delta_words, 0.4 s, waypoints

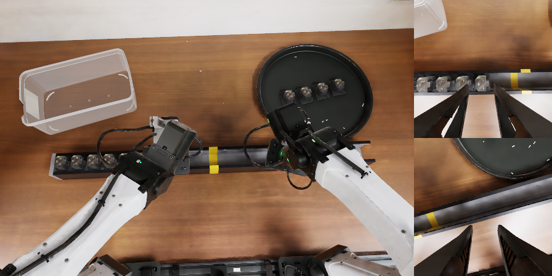R 189 680 208, 7 97 25, 97 0 -24, 45. L -98 672 221, -3 87 49, 100 1 4, 40. Camera 792, -1 93 36, 100 1 0

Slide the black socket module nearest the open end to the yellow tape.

R right 2 down 38 away 2 tipnear 1 ccw 1 close 1 L down 6 away 4 tipaway 0 close 1
